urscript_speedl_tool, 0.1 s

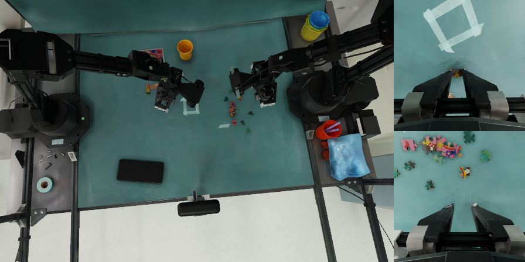R 215 821 324, 0 100 1, -18 -1 98, 28. L -103 836 313, -1 100 0, -36 -1 -93, 17. Camera 861, -1 98 21, 100 1 0

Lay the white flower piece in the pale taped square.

speedl(in_tool([0.000, 0.000, 0.000, 0.00, 0.00, 0.00]), a=5) # right
rq_move(150) # right
speedl(in_tool([-0.114, -0.014, 0.003, -0.02, -0.03, -0.69]), a=5) # left
rq_move(205) # left
